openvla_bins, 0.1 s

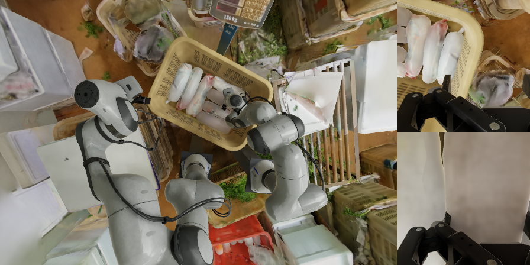R 210 -243 1278, -1 -18 98, -45 88 15, 82. L -280 -157 747, 0 -18 98, -98 -20 -4, 87. Camera 1051, 0 18 -98

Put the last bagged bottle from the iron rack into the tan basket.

128 127 134 128 128 128 124 128 128 128 128 128 128 255
